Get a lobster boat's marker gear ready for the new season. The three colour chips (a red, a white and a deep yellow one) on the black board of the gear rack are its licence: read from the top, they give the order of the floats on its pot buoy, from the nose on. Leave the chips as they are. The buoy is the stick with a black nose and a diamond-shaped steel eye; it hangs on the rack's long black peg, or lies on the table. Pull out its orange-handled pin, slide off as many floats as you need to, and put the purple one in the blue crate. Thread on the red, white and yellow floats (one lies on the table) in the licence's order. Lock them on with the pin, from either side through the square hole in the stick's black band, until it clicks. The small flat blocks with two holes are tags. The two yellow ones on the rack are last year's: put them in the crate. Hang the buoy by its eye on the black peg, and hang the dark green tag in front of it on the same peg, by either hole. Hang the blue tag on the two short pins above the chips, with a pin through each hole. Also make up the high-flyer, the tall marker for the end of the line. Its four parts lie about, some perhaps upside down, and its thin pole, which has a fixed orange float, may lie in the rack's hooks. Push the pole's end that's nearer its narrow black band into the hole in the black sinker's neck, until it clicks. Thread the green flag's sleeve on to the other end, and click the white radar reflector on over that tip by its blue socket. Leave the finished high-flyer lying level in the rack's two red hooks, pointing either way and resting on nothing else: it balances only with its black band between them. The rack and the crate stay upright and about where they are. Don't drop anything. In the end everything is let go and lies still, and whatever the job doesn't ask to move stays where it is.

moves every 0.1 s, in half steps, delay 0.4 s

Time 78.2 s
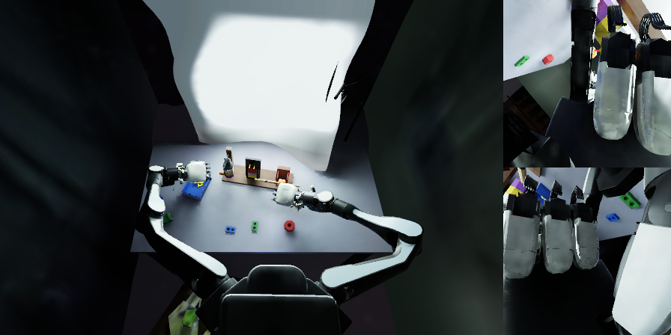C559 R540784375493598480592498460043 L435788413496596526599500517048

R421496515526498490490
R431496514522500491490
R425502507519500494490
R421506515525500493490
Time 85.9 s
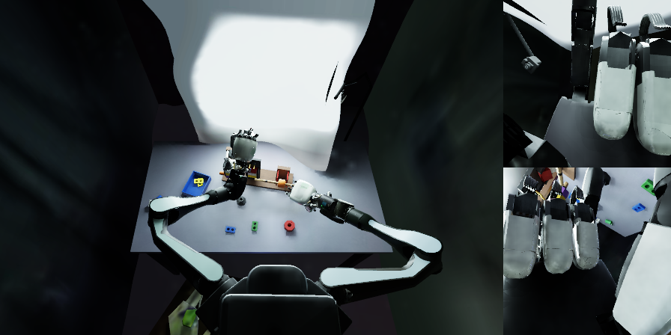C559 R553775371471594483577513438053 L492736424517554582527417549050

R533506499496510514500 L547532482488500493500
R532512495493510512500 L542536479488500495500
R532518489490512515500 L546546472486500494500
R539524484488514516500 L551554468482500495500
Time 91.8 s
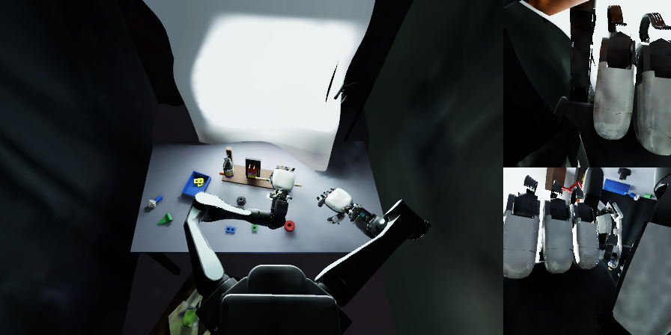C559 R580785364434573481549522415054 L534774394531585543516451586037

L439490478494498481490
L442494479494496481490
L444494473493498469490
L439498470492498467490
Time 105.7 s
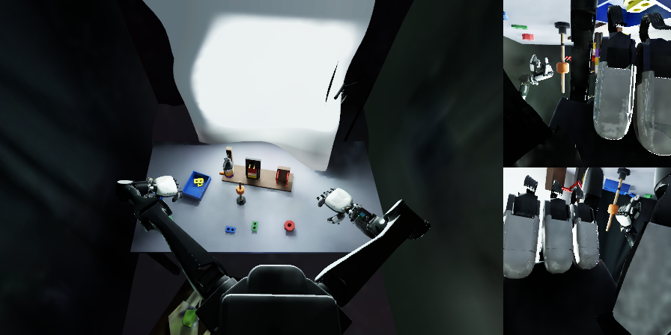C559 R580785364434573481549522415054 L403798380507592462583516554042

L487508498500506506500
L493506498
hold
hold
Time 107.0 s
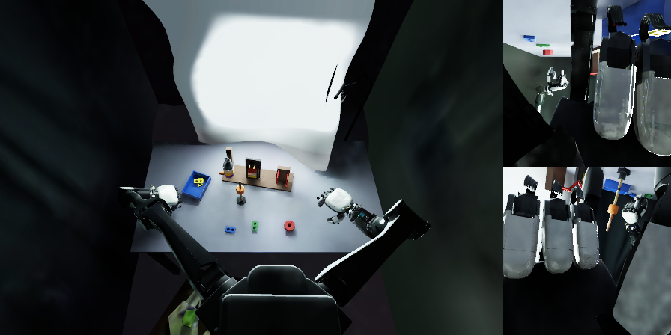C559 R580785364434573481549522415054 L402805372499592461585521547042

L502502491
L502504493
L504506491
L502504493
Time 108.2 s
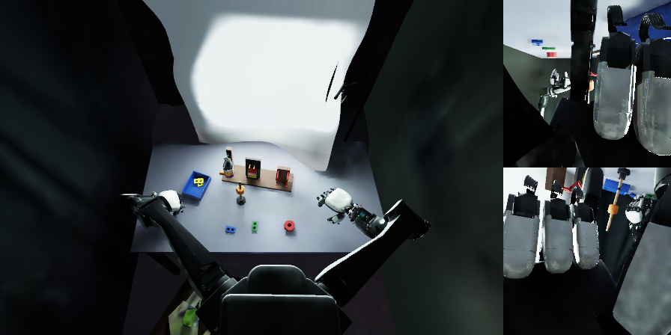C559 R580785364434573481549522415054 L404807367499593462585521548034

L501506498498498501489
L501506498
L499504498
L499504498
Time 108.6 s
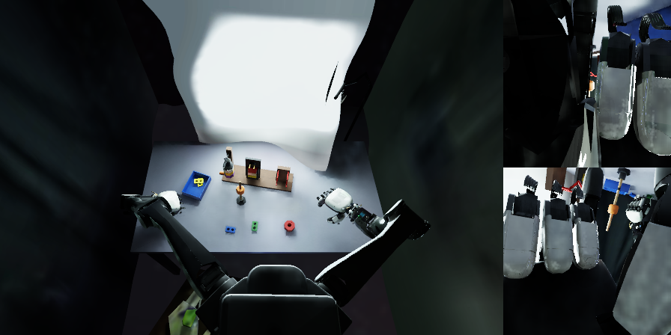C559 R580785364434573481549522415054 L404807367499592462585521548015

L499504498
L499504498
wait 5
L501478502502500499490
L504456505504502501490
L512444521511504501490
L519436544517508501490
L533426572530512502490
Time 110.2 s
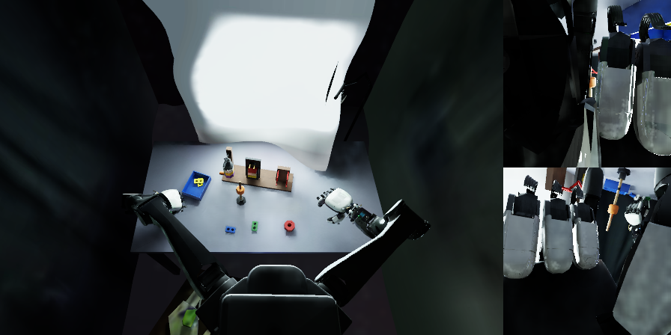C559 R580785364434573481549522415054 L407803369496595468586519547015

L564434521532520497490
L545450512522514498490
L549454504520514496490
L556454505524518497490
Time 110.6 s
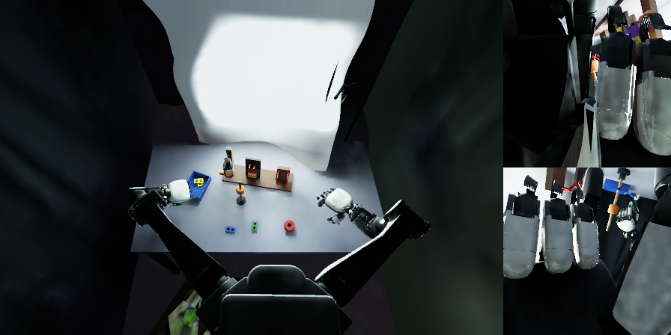C559 R580785364434573481549522415054 L418792381493600494592509539015

L554454499521516494490
L555454496521516494490
L560452497526516495490
L551454498521514494490
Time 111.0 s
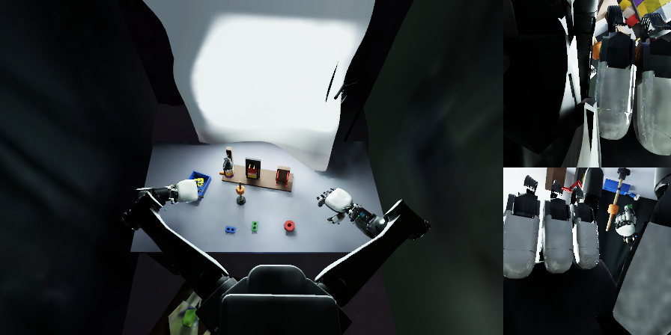C559 R580785364434573481549522415054 L429785383494599511596503529015

L553450495524516495490
L559442502532518495490
L563432502535518492490
L561430503538518493490
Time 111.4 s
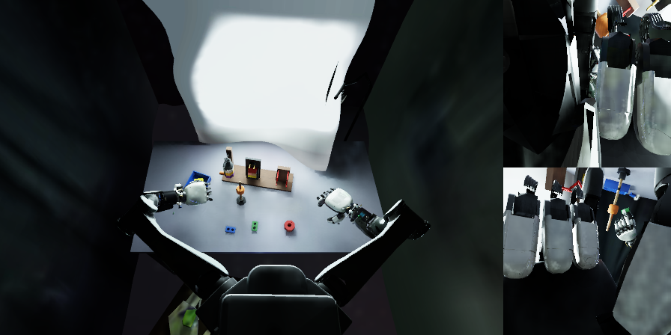C559 R580785364434573481549522415054 L441780382499597526598496518015

L550430506538516495490
L544428508538514495490
L539428512538512495490
L535426513538512495490
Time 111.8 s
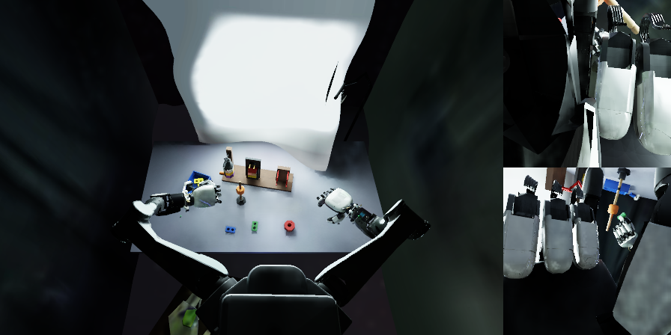C559 R580785364434573481549522415054 L453772382506589546600492503015

L531430514539512497490
L529432514539512497490
L532440511537512498490
L536444510537514498490
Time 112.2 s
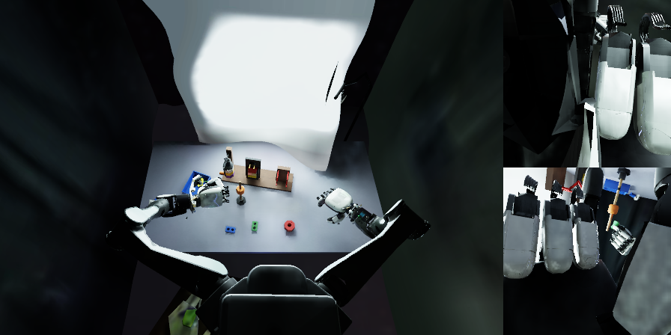C559 R580785364434573481549522415054 L463760384513573567599491490015

L545462504532518497490
L546478499527520498490
L532490497516516499490
L524494495510512497490
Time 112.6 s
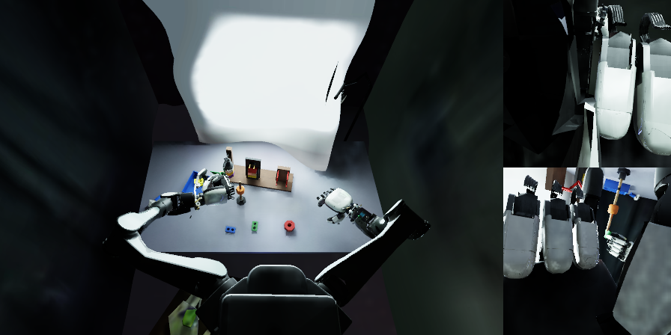C559 R580785364434573481549522415054 L471749387520553582598495480015

L519498494508510498490
L517500493506510498490
L513498494504508499490
L509494495504506499490
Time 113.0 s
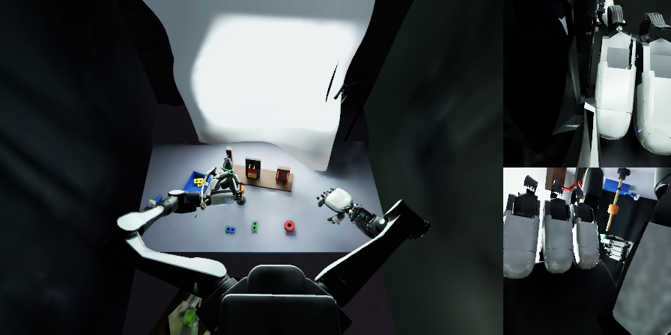C559 R580785364434573481549522415054 L480747387530540587595499468015

L506494498503506497490
L506494498503506497490
L505496496504504499490
L503494497504504499490
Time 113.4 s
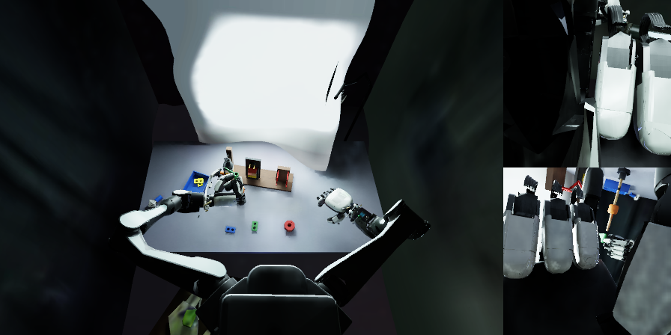C559 R580785364434573481549522415054 L484748386535537586593500462015

L498492499
L494490500
L490490501
L490490501
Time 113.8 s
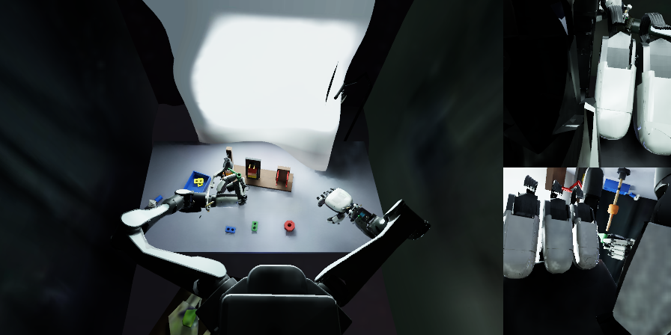C559 R580785364434573481549522415054 L487749385538535586591501459015

L490490501
L492492500
L494494502
L496498501
hold
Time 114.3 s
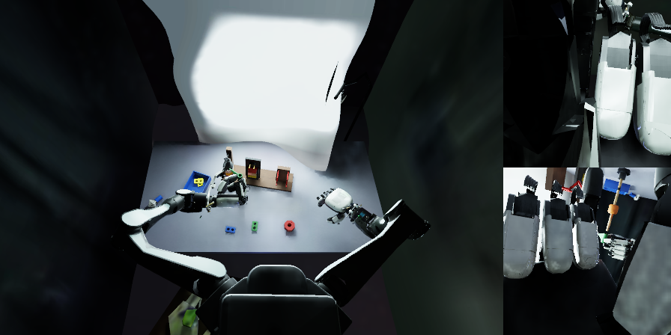C559 R580785364434573481549522415054 L487749385539534585591501458015

hold
hold
L499508496505500496490
L500516494512500492490
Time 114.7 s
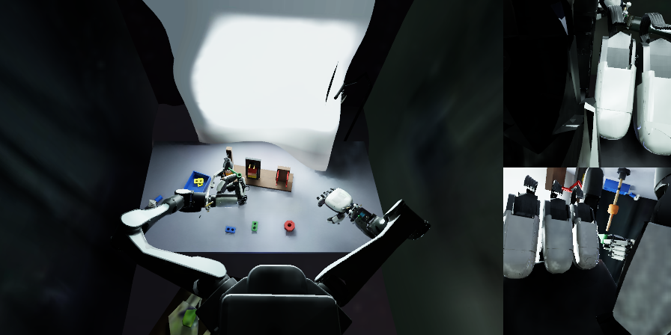C559 R580785364434573481549522415054 L487748385539534585591501458015

L500520494505500494490
L505524494501502496490
L503518495505502494490
L503518497
L505516496
L504512499
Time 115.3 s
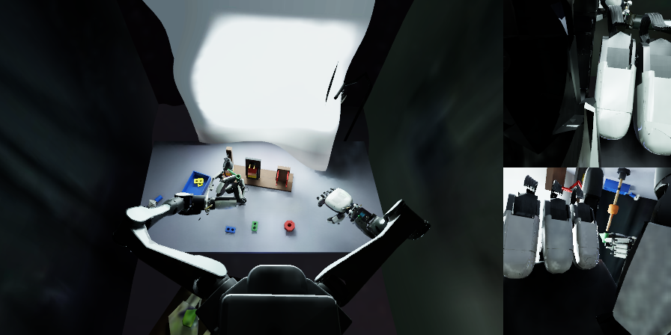C559 R580785364434573481549522415054 L486750384540527588591501458015

L502516499
L502516499
L504512499
L504506499
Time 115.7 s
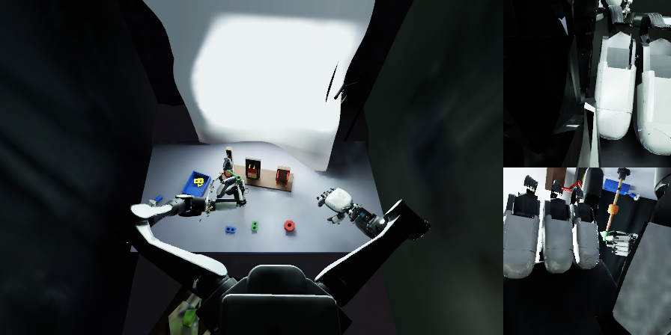C559 R580785364434573481549522415054 L486752384541525588591500458015

hold
hold
hold
L502516499
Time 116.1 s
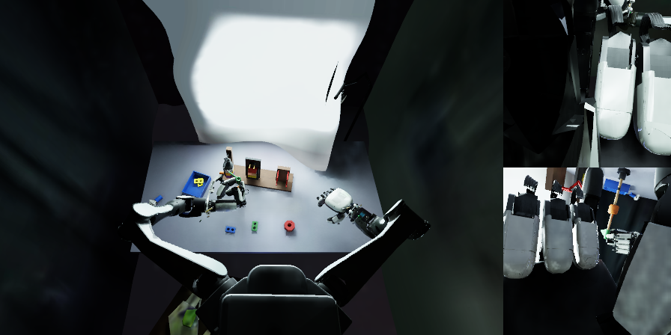C559 R580785364434573481549522415054 L486754384541525588591500458015

L500530500
L502540501
L502540501
L502536501
L502532499
L502526501
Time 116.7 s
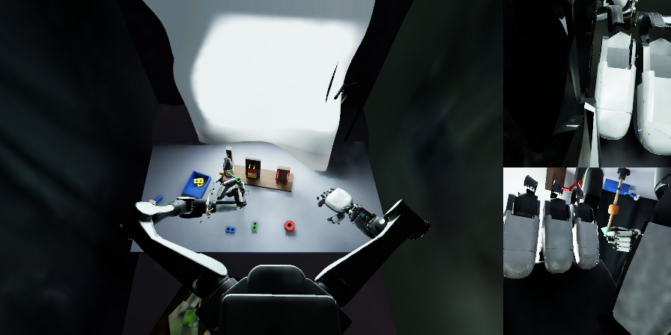C559 R580785364434573481549522415054 L486758384541524588591500458015

L502516499
L502512499
L502512499
L502516501
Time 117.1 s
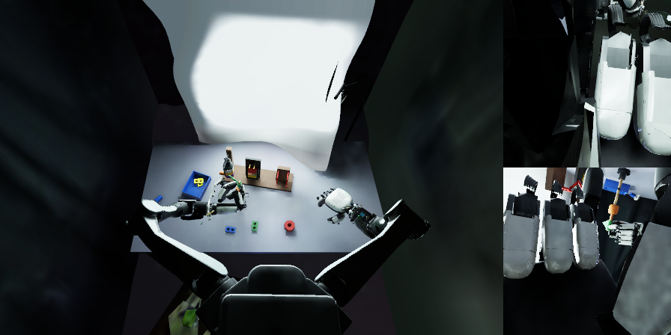C559 R580785364434573481549522415054 L486764384541525588591500458015

L502518501
L500516500
L500510500
hold
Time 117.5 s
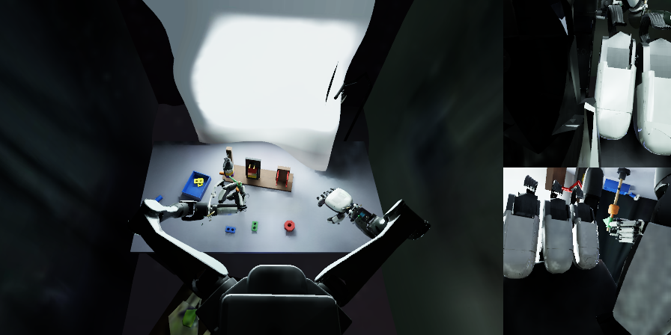C559 R580785364434573481549522415054 L486766385541525588591500458015

L502500499501500498526
L502500499501500498526
L502502499500500500518
L500500500500500500511
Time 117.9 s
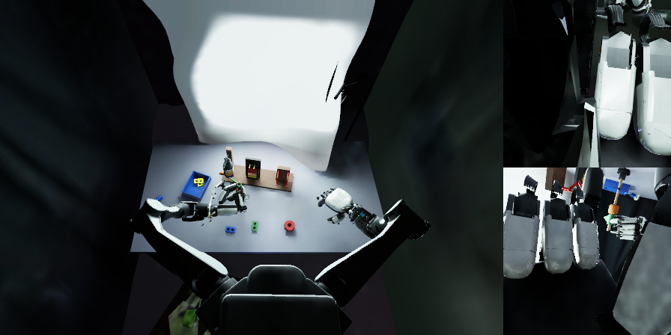C559 R580785364434573481549522415054 L486769385541525588591500458015

L500498500500500500508
L500498500500500500506
L500500500500500500505
hold
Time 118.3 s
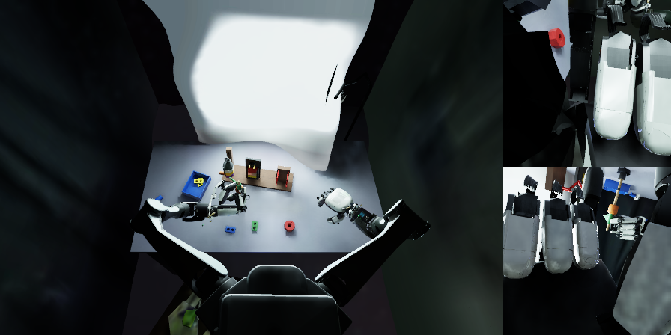C559 R580785364434573481549522415054 L487769385541524588591499458027

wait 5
L486494475498498501500
L475488451496498499500
L471488442481492493500
L470488448471484487500
L473488458469480486500
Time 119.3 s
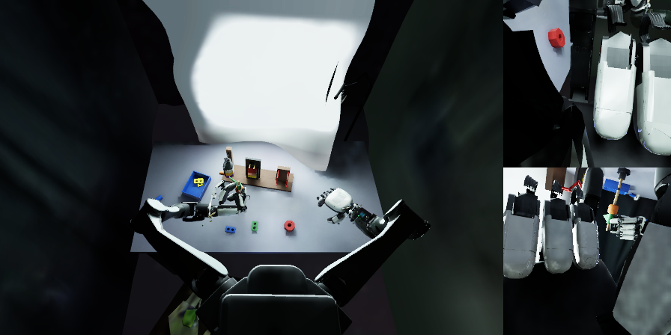C559 R580785364434573481549522415054 L486769384541524588591499458029

L475488466469478486500
L474486476471474486505
L476486482471472487505
L476490490471472487505
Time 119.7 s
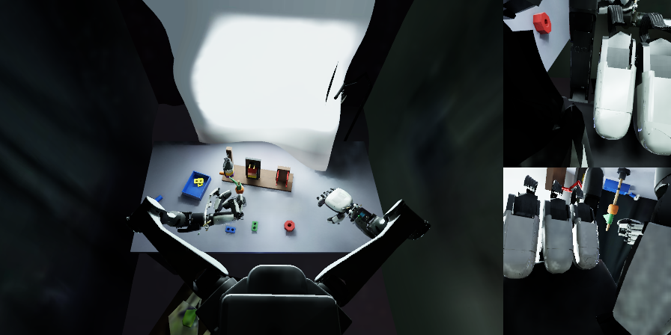C559 R580785364434573481549522415054 L481767374536533587593489465029

L476490495474470489500
L475492499476468488500
L475494501476468488500
L473496506476468488500
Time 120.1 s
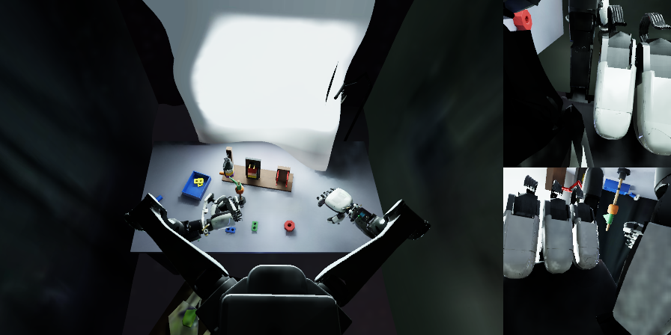C559 R580785364434573481549522415054 L477765370525548584596475486030

L471498508478468488500
L468500511478468488500
L468504511478468488500
L465504516482468487500
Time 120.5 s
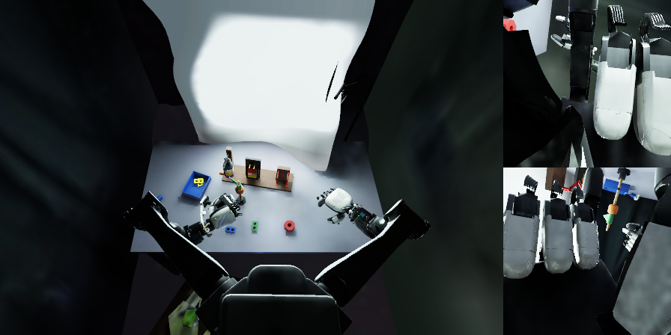C559 R580785364434573481549522415054 L472765370512561578594467511031

L463506517481468485500
L459508518481466485505
L458508521482466487505
L454512522483466484500
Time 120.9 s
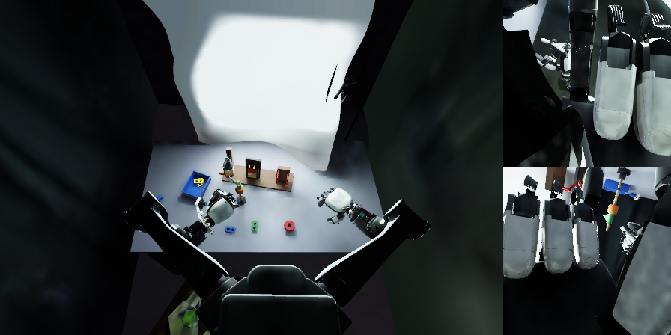C559 R580785364434573481549522415054 L466766372502572569585462537031

L452512522484468482500
L450514523484468482500
L445514526485466484500
L441516526487466483500
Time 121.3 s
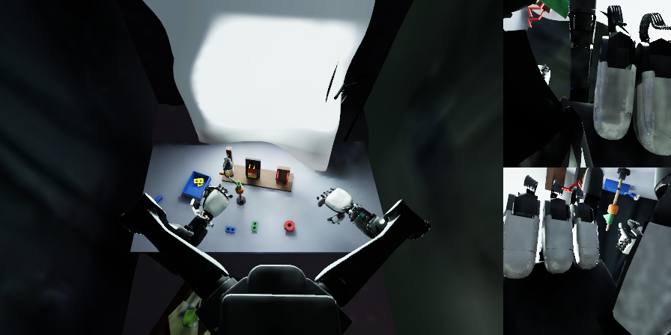C559 R580785364434573481549522415054 L458768375496581558569460560031

L441516526489466482500
L437518527489466482500
L438520524488466481500
L434522523490466480505
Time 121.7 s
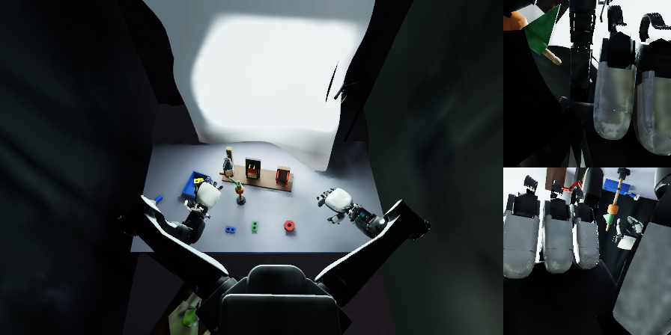C559 R580785364434573481549522415054 L448771379496588547548460578032

L432522524490466480505
L430524523491466482500
L431526520491466482500
L430528518492466479500
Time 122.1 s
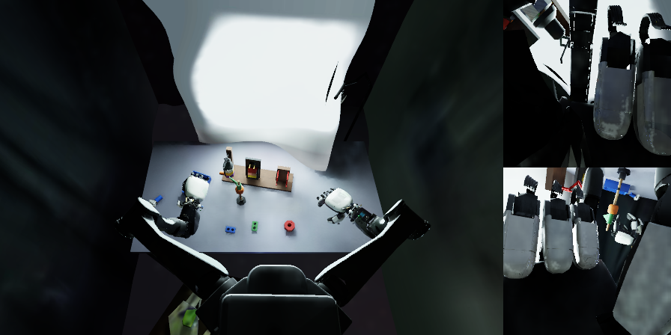C559 R580785364434573481549522415054 L437775384499592539522462590032

L430530516492466479500
L455518511495478491500
L454520507495478489500
L446528509494472481500
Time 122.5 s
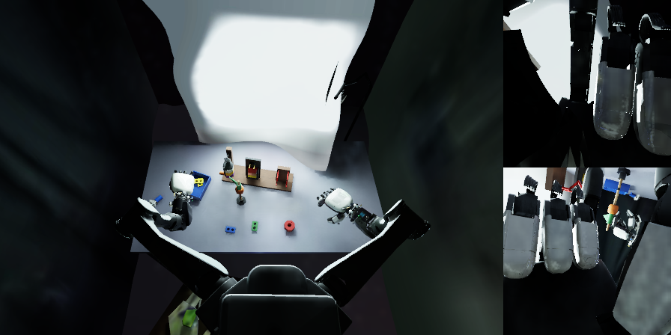C559 R580785364434573481549522415054 L423780388504594534495467594032

L456522507495480489500
L454522505495480489500
L445530504493472483500
L456526500495480489500
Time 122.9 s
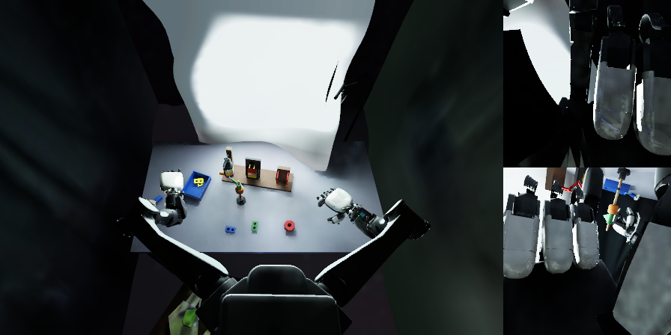C559 R580785364434573481549522415054 L413784390509594531475472593033

L458524500496480487500
L449534498492474481500
L460528497492480488500
L466524497495482491505
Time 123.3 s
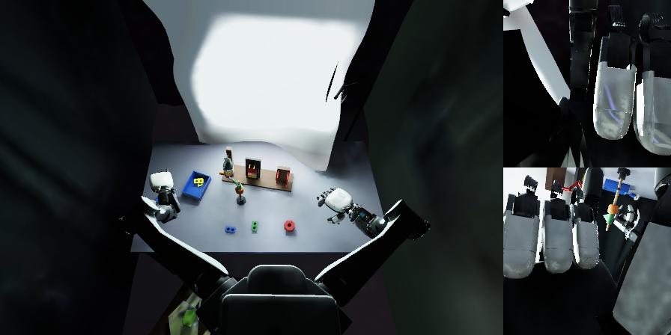C559 R580785364434573481549522415054 L403788391513594530457478588033

L467528495496480487505
L469532492494480485500
L480520495495490491500
L484516496498492492500
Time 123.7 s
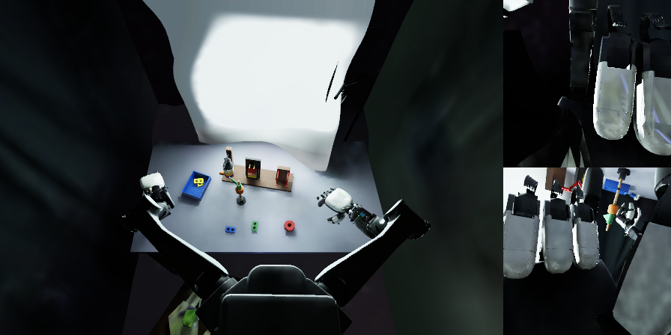C559 R580785364434573481549522415054 L396793391518594530443486581033

L483518492496490493500
L485520492496490493500
L488516495496492493500
L490514495496492495500
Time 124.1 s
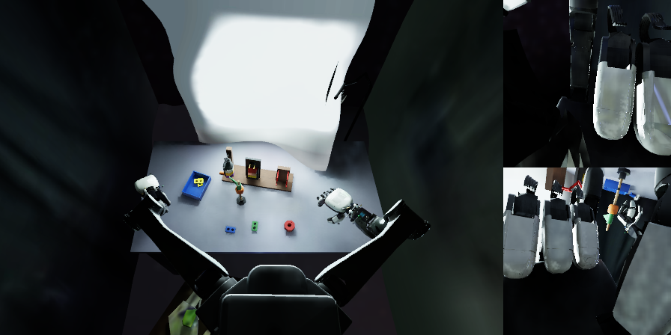C559 R580785364434573481549522415055 L391797390523593530434493575033

L488512495498492494500
L490514495498492494500
L492514494496494495500
L497510497
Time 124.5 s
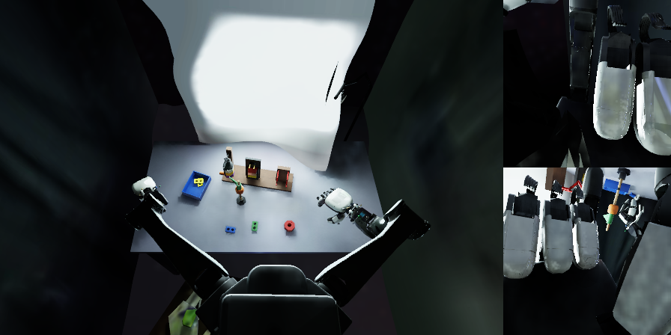C559 R580785364434573481549522415055 L388800389526592529430497571034

L498504499
hold
hold
hold
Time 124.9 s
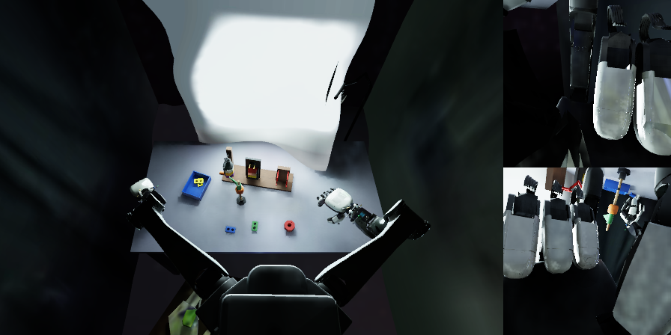C559 R580785364434573481549522415055 L387802388528592529426500568034

L502512499
L502520501
L504524501
L504522501
L502518501
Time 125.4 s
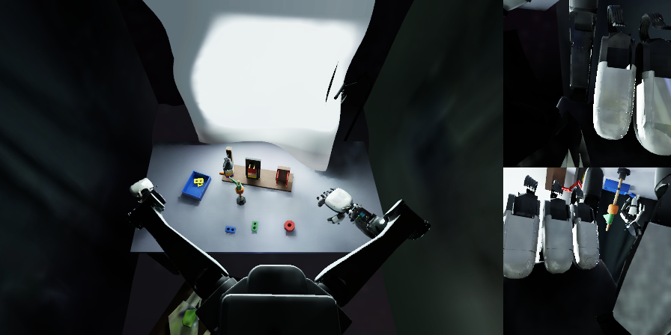C559 R580785364434573481549522415055 L386802389528592529426501568034

L502512501
L502512501
L501514502
L501510502501500502464
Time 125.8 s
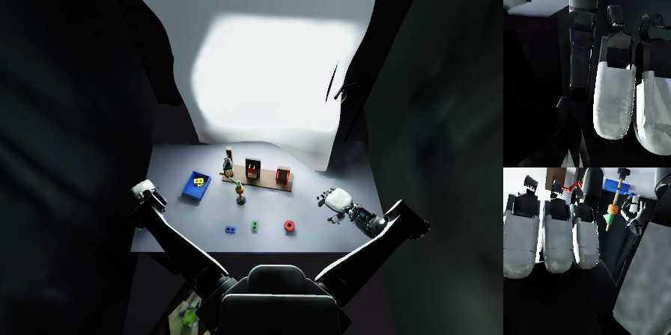C559 R580785364434573481549522415055 L387806389528592529426502567034

L502504501501500502464
L501500502502500499479
L501500502502500499486
L500500500500500500486
